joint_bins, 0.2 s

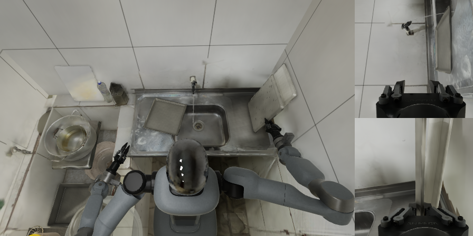R joints -28 -27 -48 113 104 20 -11, 437 -533 175, 94 6 -33, 1 -99 -16, 13. L joints 154 -57 -71 -121 55 -27 -42, 275 355 144, 91 -42 0, 0 0 -100, 49. Camera -172 15 1266, 50 2 -87, 0 -100 -2

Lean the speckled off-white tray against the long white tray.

129 128 129 128 128 129 127 0 128 128 128 128 128 128 128 125
